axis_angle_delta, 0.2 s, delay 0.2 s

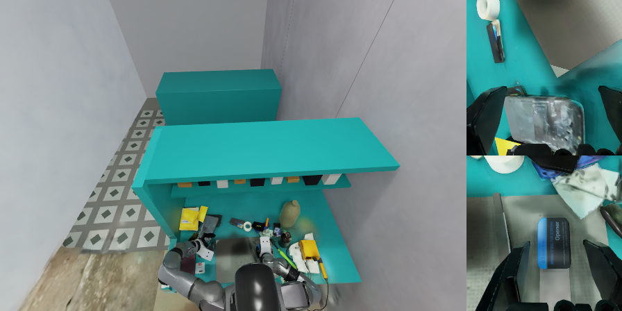R 242 -106 44, 63 0 -78, 0 -100 0, 48. L 275 168 73, 33 -55 -76, -65 45 -61, 81. Camera -60 63 1131, 67 -4 -74, -6 -100 -1

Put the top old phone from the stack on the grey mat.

right position: 0.0 0.0 0.0; gripper: 4.8
left position: 4.3 -0.1 2.0; rotation: -0.52 0.11 0.85 31.9; gripper: 8.1
